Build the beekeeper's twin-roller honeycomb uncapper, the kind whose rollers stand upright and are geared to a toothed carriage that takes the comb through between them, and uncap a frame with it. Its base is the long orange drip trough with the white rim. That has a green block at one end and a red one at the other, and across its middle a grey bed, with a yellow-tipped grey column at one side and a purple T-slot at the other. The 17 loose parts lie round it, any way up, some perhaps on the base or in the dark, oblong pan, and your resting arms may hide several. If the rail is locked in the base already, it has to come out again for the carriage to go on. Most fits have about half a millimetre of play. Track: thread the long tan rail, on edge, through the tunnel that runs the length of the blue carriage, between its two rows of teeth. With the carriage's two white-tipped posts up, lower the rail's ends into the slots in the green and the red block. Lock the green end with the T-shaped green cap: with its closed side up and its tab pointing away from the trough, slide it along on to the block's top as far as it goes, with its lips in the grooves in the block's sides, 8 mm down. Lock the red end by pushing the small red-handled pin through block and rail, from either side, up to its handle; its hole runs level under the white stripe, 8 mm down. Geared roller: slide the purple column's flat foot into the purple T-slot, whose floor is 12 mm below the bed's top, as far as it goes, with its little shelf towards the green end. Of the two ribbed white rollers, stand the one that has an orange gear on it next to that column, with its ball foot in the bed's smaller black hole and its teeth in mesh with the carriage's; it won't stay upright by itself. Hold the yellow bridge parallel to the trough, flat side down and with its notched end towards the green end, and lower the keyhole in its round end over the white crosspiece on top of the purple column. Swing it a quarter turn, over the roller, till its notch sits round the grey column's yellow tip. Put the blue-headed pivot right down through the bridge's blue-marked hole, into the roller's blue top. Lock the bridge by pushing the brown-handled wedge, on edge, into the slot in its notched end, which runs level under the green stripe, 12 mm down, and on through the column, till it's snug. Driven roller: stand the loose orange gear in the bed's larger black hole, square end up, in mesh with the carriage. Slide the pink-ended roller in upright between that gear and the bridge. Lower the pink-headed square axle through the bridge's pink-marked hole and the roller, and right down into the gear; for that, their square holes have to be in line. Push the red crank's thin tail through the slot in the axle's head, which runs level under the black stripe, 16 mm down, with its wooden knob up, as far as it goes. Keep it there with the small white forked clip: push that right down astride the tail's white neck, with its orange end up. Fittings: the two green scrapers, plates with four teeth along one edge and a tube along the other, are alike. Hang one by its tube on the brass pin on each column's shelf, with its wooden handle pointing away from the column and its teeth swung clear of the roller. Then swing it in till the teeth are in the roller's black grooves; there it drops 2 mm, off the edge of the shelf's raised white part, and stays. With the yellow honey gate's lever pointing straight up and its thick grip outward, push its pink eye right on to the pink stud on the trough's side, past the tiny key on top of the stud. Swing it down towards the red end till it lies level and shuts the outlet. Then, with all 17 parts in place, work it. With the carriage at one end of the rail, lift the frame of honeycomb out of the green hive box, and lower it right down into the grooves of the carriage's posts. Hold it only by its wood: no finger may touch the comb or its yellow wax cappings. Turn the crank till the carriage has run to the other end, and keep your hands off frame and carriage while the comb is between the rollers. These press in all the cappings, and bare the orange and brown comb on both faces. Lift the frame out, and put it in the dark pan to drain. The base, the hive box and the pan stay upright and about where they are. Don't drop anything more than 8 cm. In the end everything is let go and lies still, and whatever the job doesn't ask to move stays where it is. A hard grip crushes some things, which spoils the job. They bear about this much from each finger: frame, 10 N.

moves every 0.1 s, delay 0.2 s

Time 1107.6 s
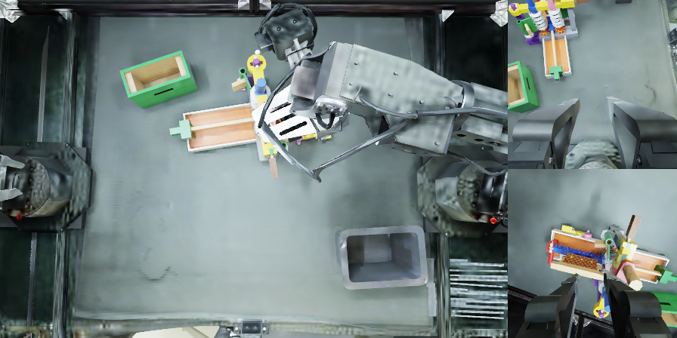C586 R522616276501600507405503469025 L420596253568574502501497600026

R501502506499521502500
R501502506500521502500
R501503506500521501500
R501502506499521501500
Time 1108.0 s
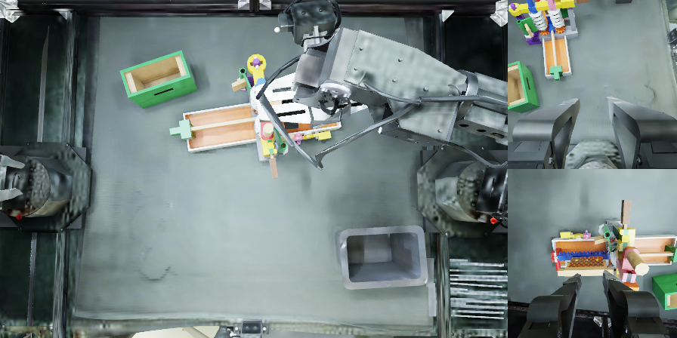C586 R521616278500600506400500496025 L420596253568574502501497600026

R502503507499520501500
R502504507499521501500
R502505506499521501500
R502505506499521501500
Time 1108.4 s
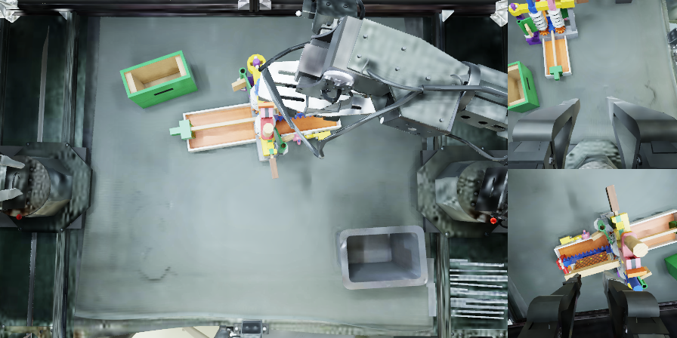C586 R521617279500600505403499523025 L420596253568574502501497600026

R501504507499520501500
R502504507499521501500
R502505507499521500500
R502506507499521500500
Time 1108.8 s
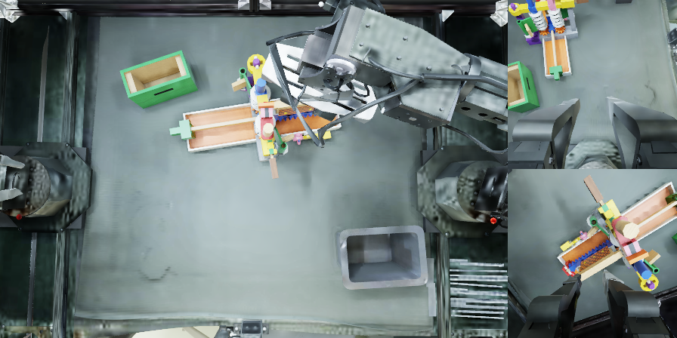C586 R520618281499600504413497549025 L420596253568574502501497600026

R502506507499521500500
R501508507499521500500
R501508507499520500500
R501509507499521500500
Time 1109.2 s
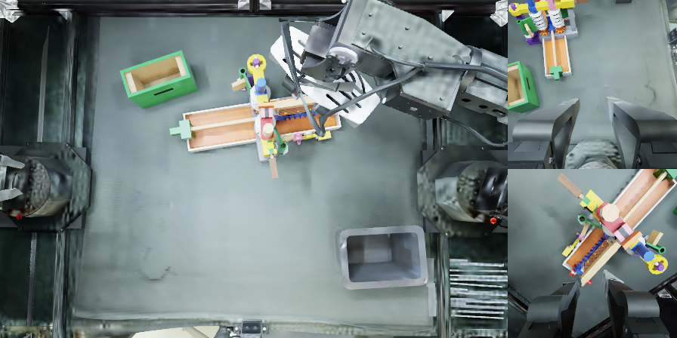C586 R520619283498600503430497571025 L420596253568574502501497600026

R502510507499521500500
R502511507498521500500
R502513508498520499500
R502513508498521499500
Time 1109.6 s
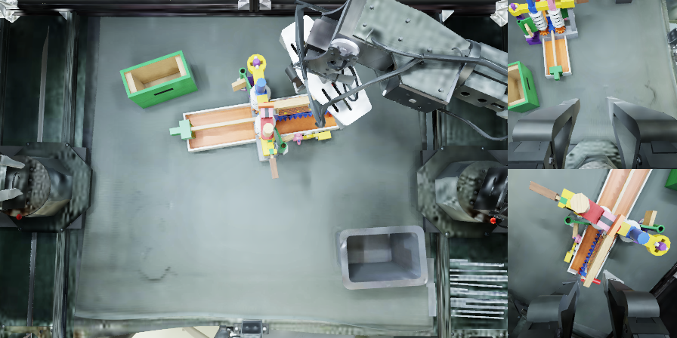C586 R519621286497600502452497588025 L420596253568574502501497600026

R502518508498521499500
R502523507498521499500
R501525505499514498500
R500524503499507498500
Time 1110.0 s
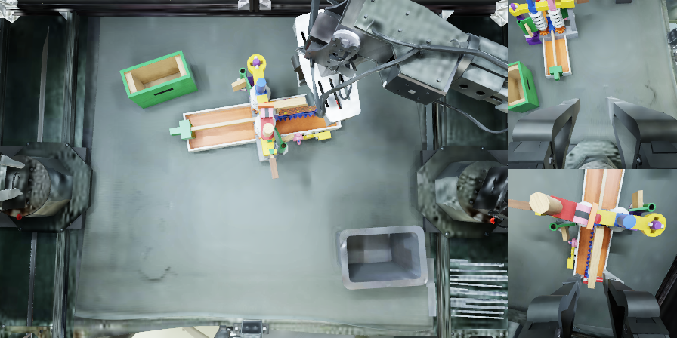C586 R519624289496600501478498598025 L420596253568574502501497600026

R500521501499502498500
R501519501499501498500
R501518501499501498500
R501515501499501497500
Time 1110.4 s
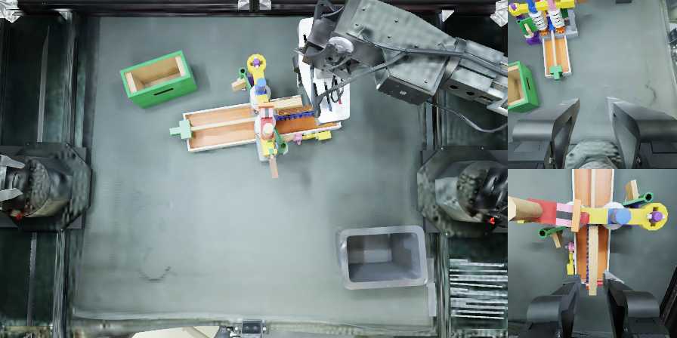C586 R518629290496600502484498599025 L420596253568574502501497600026

R501514501499501497500
R502515500499500497500
R501515499
R501512500
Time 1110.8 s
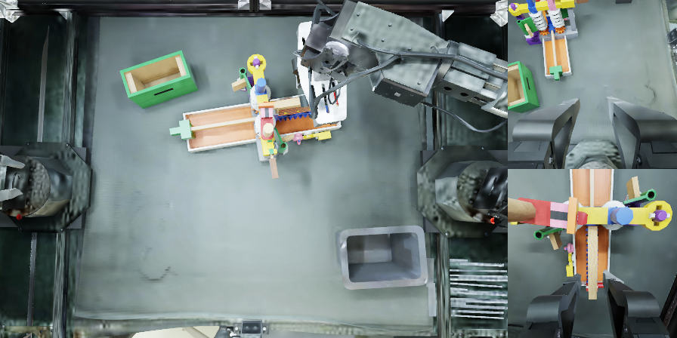C586 R518631290496600501485498599025 L420596253568574502501497600026

R501510500
R501509499
R501509500
R501506500
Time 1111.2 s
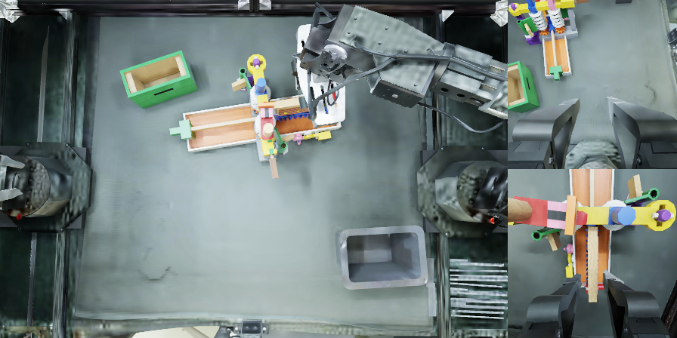C586 R518633290497600501485498599025 L420596253568574502501497600026

R500504500
R501504500
R501504500
R500504500
R500504500
R500504500
R501504500
R501504500
R500504500
R500504500
R501504500
R501504500
R500504500
R501504500
R501504499
R500504500
R500504500
R501504500
R501504500
R500504500
R501504500
R500504500
R501504500
R500504500
R501504500
R501504500
R501504500
R501504500
R500504500
R500503500
hold
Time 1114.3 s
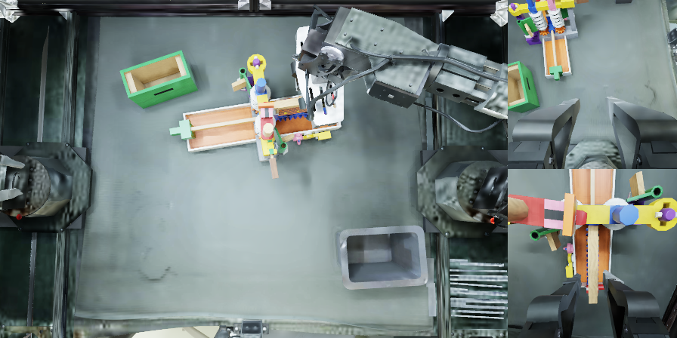C586 R518634291498600501485499599025 L420596253568574502501497600026

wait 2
R500504500
R500507500
R500507500
R501505499
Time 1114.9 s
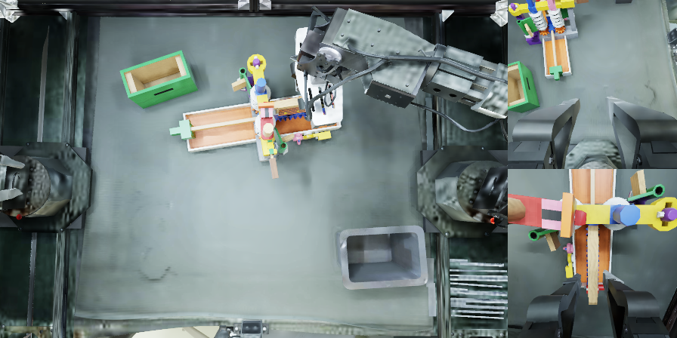C586 R518636291498600501485499599025 L420596253568574502501497600026

R500503500
hold
hold
hold
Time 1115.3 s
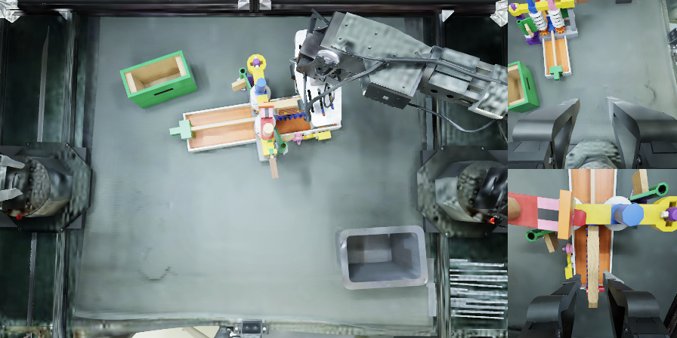C586 R518637291499600501485499599025 L420596253568574502501497600026

R500503500
R500505499
R500505500
R500506499499501500500
R501506499
R500505499
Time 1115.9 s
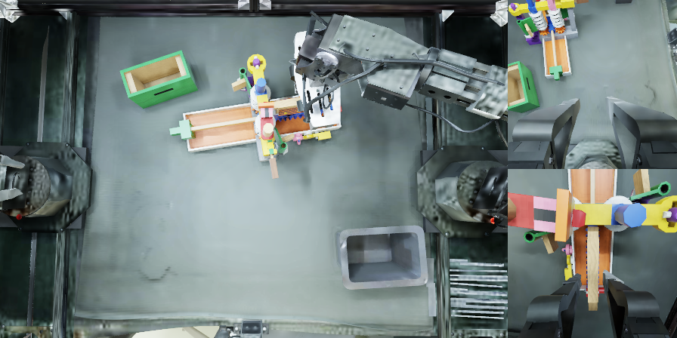C586 R518638291499600501485499599025 L420596253568574502501497600026

R500506500
R500505500
R500505500
R501505500
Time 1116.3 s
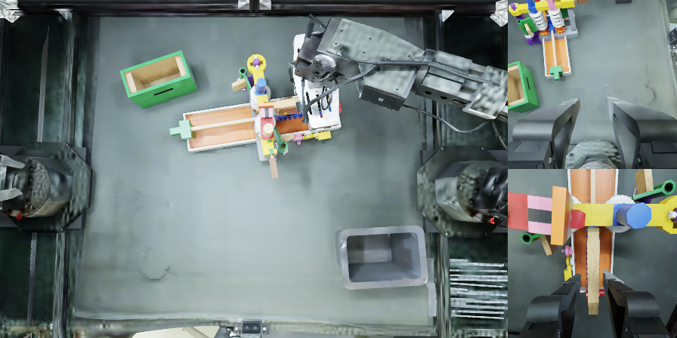C586 R518640291499600500485499599025 L420596253568574502501497600026

R500505500
R500505500
R500503500
hold
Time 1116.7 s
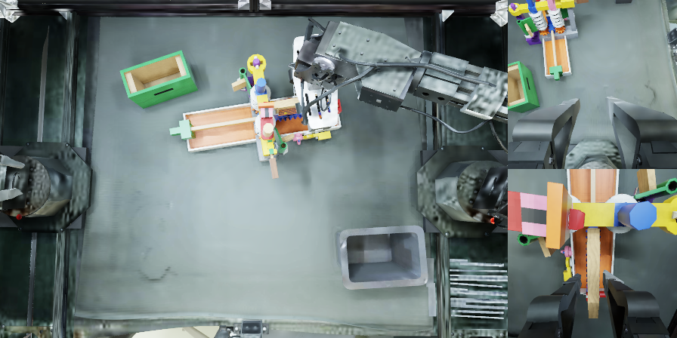C586 R518642291499600500485499599025 L420596253568574502501497600026

hold
hold
R500501500500500500495
R501501500500500500495
R501500500500500500495
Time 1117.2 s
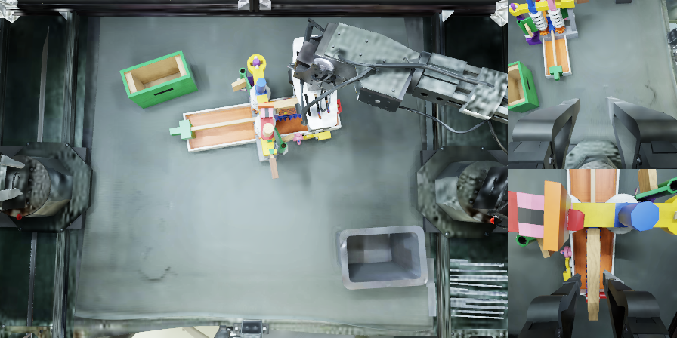C586 R518642290499600500485499599023 L420596253568574502501497600026

hold
hold
hold
hold
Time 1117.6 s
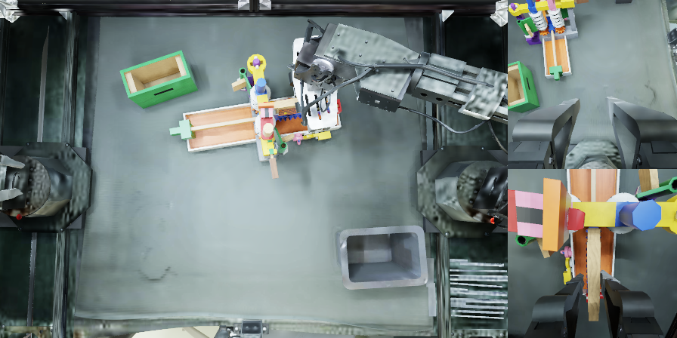C586 R519643290499600500485500599018 L420596253568574502501497600026

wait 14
R499499500500500500495
R499499500500500500495
hold
hold
hold
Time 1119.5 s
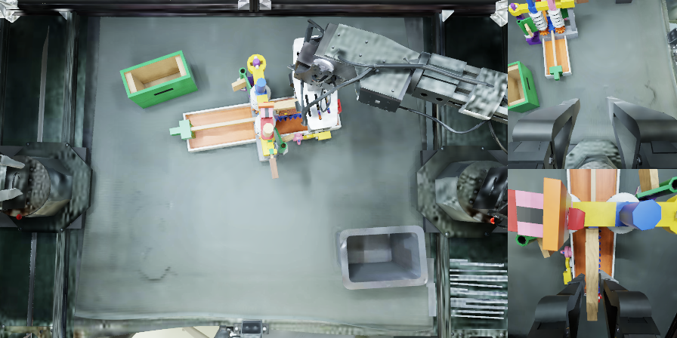C586 R519643290499600500485500599015 L420596253568574502501497600026

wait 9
R500485501
R500469501
R506458493500497500500
R512453486500493501500
R515465476500486500500
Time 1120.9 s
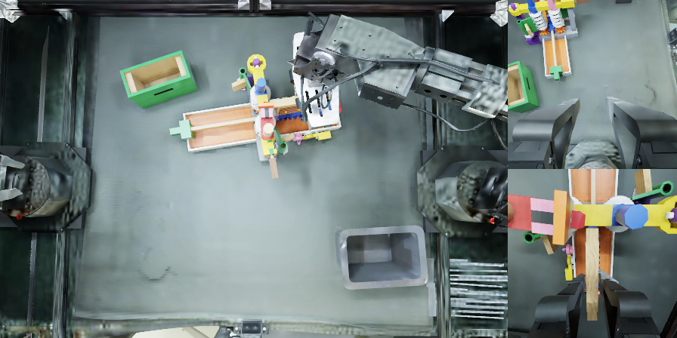C586 R519635290500600500485500599015 L420596253568574502501497600026

R515477469500481500500
R514488465500478500500
R515493465499478499500
R515496467499478499500
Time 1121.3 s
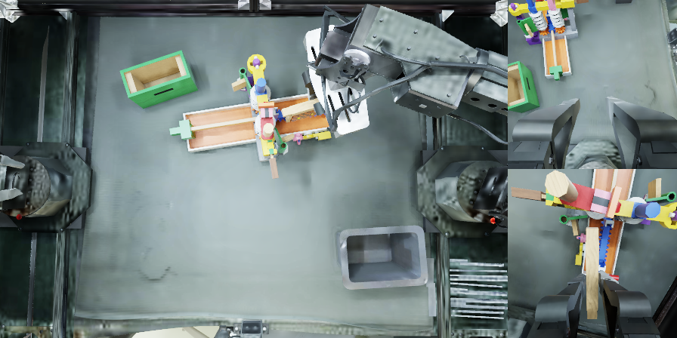C586 R524624281498600500466499594015 L420596253568574502501497600026

R515498468499478498500
R515499469500477498500
R515499470500477499500
R516500472500478499500
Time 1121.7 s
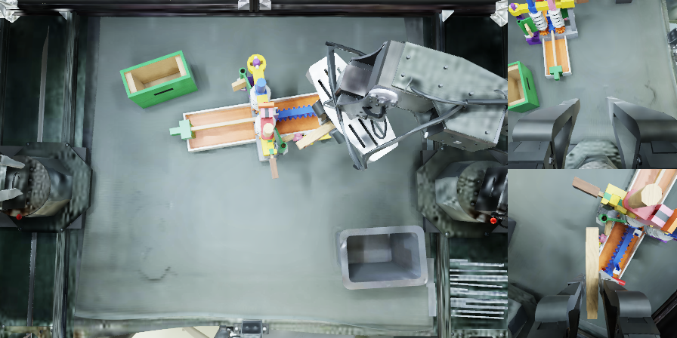C586 R530622271499600499442500581015 L420596253568574502501497600026

R516501473499478498500
R515502474499478498500
R516503475500478498500
R515503476500478498500
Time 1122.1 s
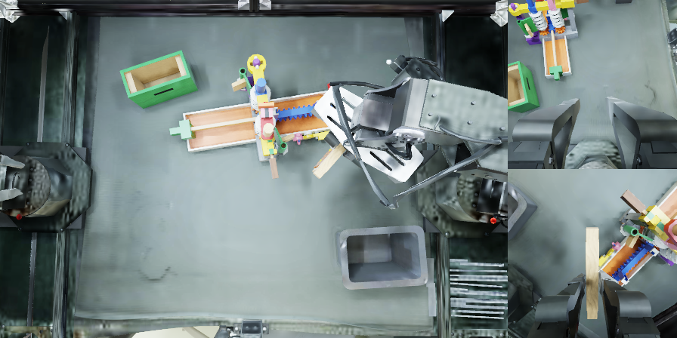C586 R535620262499600499422500562015 L420596253568574502501497600026

R515504477500477498500
R515504478500478498500
R515504478500478498500
R515504479500477498500
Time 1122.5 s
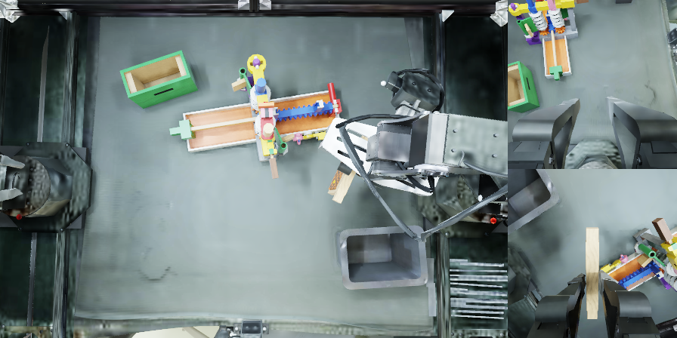C586 R541620254499600499408500539015 L420596253568574502501497600026

R515505480500477498500
R515506481500478498500
R515505481500478499500
R515505482500478499500
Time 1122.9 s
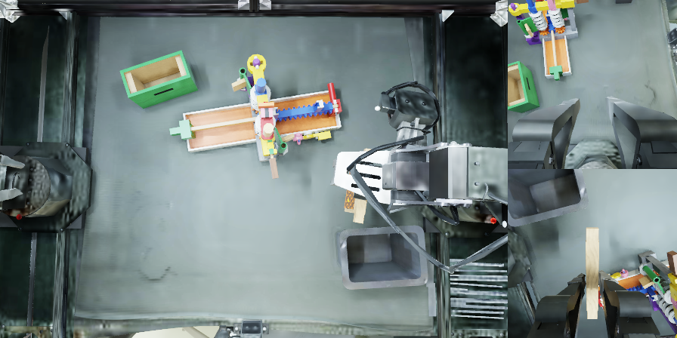C586 R546620248500600498401500512015 L420596253568574502501497600026

R515506483500478498500
R514506483500478498500
R514506484500478498500
R514506484500477498500
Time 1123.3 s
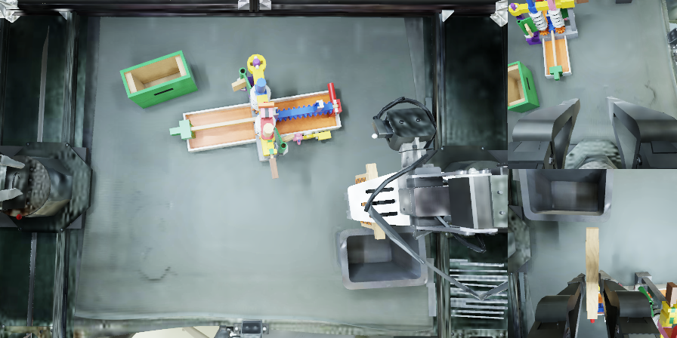C586 R551620243500600498401499485015 L420596253568574502501497600026

R514507484500477498500
R513507485501478498500
R513506485501478498500
R512506486500477498500
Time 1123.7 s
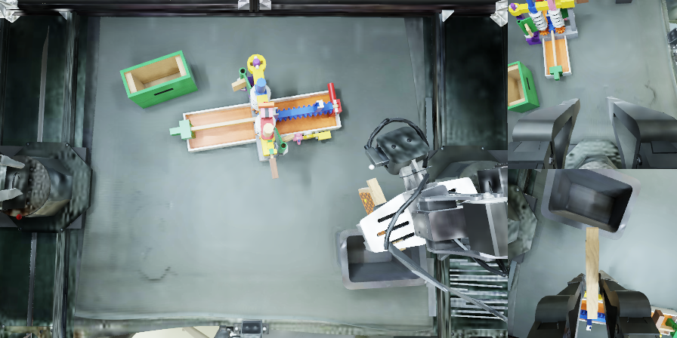C586 R556620238500600498409499459015 L420596253568574502501497600026

R512507487500477498500
R512507487500478498500
R512506486501478499500
R511506486501478499500
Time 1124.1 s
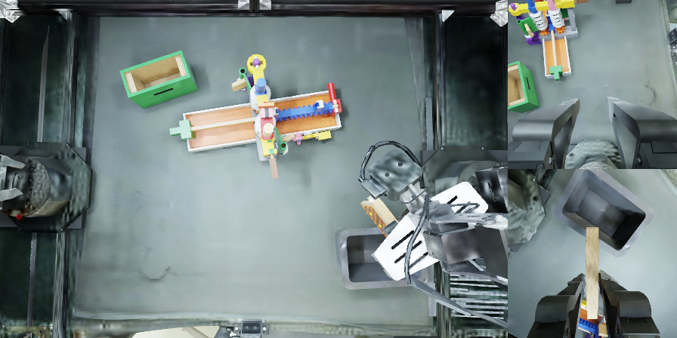C586 R560620235500600498423499436015 L420596253568574502501497600026

R511507487501477499500
R510507487500477499500
R509507487500478498500
R509507487500478498500
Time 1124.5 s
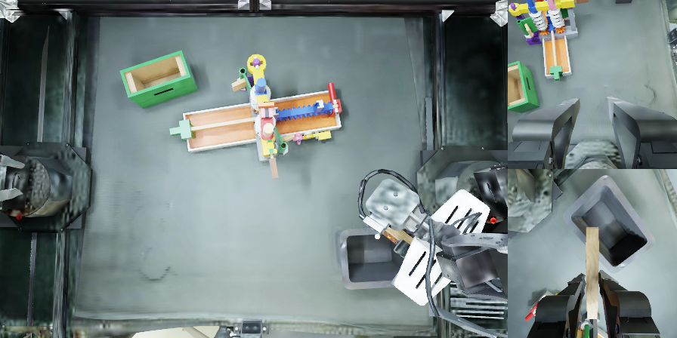C586 R563620231500600498444499417015 L420596253568574502501497600026

R509507487501478498500
R508506486501478499500
R507506486501477499500
R505506485500477499500
